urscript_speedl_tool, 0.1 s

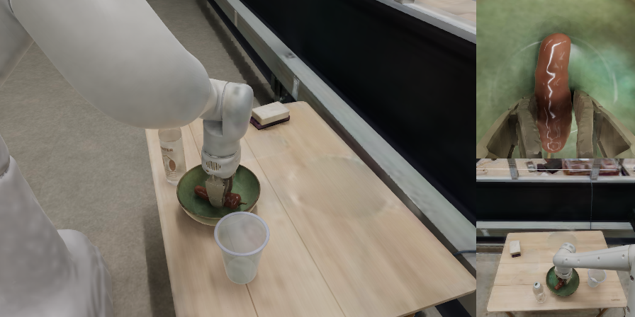R -39 591 584, 0 100 0, 37 0 93, 40. Camera 621, 0 62 78, 100 0 0

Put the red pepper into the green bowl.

speedl(in_tool([0.000, 0.000, 0.000, 0.00, 0.00, 0.00]), a=5)
rq_move(133)
